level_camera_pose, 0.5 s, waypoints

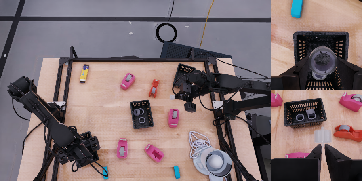R 227 891 353, -65 76 1, 1 0 100, 3. L -222 962 90, 6 98 -17, -92 0 -39, 42. Camera 1060, 2 92 40, 100 -3 0
R557723338435576501501500600003 L445740272506598483408500461042

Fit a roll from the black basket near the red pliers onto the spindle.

R557723338436576501501500600000 L484741272544583465430507429000
